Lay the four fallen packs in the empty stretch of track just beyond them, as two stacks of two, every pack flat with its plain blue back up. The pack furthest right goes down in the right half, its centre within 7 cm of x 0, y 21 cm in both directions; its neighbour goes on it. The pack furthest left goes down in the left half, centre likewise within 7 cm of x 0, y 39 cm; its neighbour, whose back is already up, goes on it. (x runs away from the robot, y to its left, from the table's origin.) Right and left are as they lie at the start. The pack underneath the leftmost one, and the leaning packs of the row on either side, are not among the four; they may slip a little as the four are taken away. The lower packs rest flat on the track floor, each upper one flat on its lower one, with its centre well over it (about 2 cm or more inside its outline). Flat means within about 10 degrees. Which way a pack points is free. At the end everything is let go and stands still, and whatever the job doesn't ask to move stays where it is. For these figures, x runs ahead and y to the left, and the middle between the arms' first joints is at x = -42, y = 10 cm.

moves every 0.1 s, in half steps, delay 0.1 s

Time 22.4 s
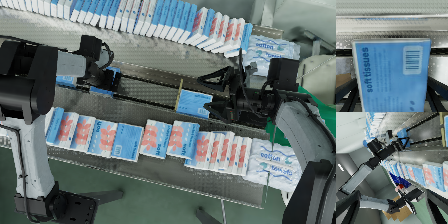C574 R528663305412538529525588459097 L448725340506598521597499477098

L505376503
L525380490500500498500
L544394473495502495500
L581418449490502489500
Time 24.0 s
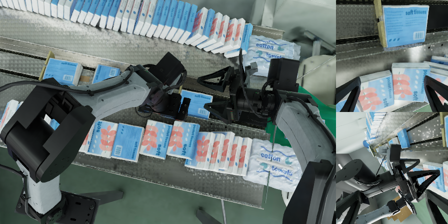C574 R528663305412538529525588459097 L509696302531595496591469472098

L538516494495492495500
L520510501497494496500
L517500503499496496500
L515490504501496496500
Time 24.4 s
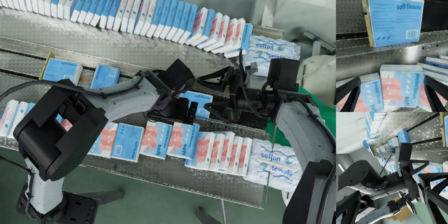C574 R528663305412538529525588459097 L513700300533594494591466476098

L515488504
L512488502
L510488502
L509490503
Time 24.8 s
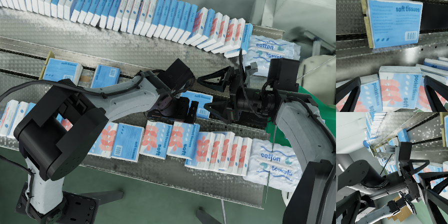C574 R528663305412538529525588459097 L514700301534594494591466476098

L508490501
L504494499
L504494499
L500496500
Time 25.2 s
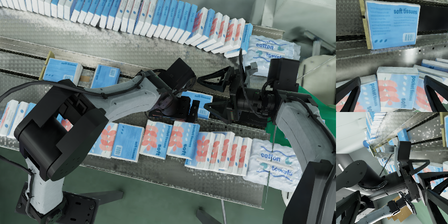C574 R528663305412538529525588459097 L514699301535594495591465477098

L500496500
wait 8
L502508490
L503520481
L511534480
L514546484502500502500
L517552491
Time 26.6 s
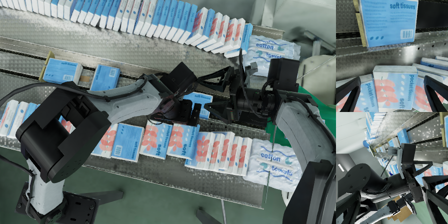C574 R528663305412538529525588459097 L516700299535593495590464476098

L513564492
L507556481501498504500
L502538473502498502500
R496500501 L496524472
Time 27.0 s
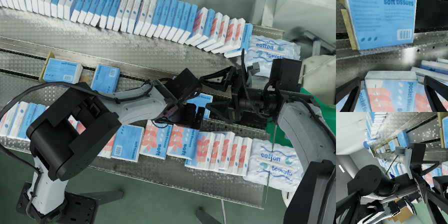C574 R529663306413538530524588459097 L519704297536593495590463476098

L490518477
L495510491502496502496
L500502502502498500500
L501500504502498500474
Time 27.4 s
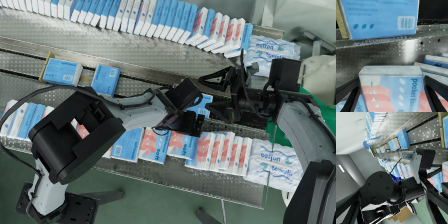C574 R529663306412538529525588459097 L519707293536593494590464476096

L499500506504498499476
L499500506504498499487
L499500506504498499493
L499500506504498499493
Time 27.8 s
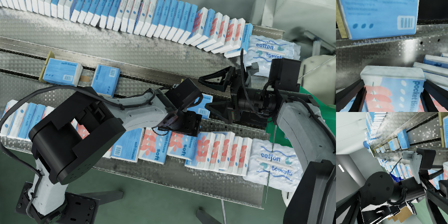C574 R529663306412538529525588459097 L519707293536593494590463476079

L499500506502498500493
L497494505
L494488503
L492468503
